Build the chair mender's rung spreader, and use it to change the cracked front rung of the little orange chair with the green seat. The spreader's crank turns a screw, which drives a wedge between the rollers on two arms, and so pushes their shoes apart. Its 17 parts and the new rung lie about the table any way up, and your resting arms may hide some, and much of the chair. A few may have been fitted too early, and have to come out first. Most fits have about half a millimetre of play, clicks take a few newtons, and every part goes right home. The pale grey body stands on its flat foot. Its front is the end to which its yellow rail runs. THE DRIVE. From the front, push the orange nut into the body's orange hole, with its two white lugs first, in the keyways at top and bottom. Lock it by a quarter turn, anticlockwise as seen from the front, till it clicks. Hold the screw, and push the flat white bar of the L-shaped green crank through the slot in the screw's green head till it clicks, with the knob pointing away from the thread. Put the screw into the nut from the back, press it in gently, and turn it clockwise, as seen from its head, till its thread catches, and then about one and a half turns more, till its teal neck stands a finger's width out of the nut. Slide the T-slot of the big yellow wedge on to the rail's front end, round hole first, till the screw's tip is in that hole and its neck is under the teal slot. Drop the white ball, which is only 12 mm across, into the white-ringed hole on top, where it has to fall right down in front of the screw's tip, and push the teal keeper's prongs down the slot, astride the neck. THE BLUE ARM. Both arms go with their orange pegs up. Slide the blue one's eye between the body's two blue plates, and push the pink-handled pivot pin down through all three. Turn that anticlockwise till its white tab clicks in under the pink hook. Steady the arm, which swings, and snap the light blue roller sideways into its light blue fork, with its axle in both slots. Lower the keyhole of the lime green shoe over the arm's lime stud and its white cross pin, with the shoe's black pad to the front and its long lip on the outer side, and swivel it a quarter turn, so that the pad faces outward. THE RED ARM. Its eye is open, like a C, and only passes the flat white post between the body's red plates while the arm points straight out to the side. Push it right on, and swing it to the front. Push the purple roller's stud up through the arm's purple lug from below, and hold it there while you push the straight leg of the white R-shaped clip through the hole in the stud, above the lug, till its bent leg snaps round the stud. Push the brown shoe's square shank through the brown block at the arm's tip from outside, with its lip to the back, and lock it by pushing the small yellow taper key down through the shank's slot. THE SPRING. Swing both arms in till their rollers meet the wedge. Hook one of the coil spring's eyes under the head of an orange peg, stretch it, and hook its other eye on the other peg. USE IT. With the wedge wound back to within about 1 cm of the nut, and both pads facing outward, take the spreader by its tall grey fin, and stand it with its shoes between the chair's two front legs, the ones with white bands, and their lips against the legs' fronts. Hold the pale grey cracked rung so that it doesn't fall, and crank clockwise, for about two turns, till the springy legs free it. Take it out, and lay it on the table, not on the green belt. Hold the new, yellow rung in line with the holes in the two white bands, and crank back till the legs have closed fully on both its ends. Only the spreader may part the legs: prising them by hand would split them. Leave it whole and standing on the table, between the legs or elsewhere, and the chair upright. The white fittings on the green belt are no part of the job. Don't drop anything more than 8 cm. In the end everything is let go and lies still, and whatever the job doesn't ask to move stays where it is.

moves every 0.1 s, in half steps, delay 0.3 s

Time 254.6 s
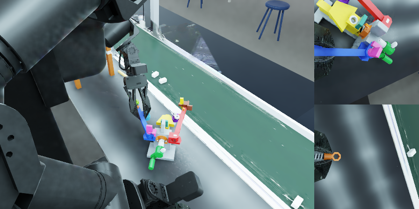C541 R528666314559580511518500402013e452539288 L487655407517587453406500465016e420571491

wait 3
R490490541495498504490
R478480584490496508490
R474470617493492510490
R471472617493492510490
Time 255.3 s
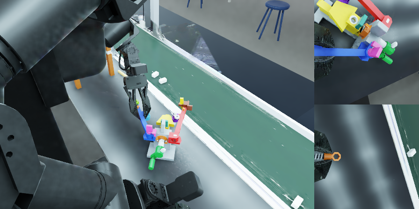C541 R527666315559580509518498402013e452539288 L487655407517587453406500465016e420571490

R476470616492492509490 L504498501500508500490
R479470620492492509490 L511498502500516500490
R483464620493486507490 L515500503500520500490
R486462620495480508490 L515500503500520500490
